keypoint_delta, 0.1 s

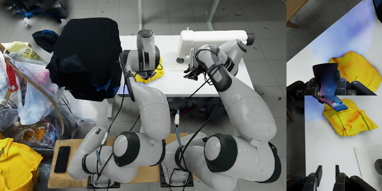R 247 816 593, -47 86 20, 15 -15 98, 30. L 5 852 609, 0 100 5, -78 -3 63, 30. Camera 1696, -1 88 48, 100 2 0

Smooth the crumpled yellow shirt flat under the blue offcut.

R500500500500500500500500500 L502501502524500479476498518
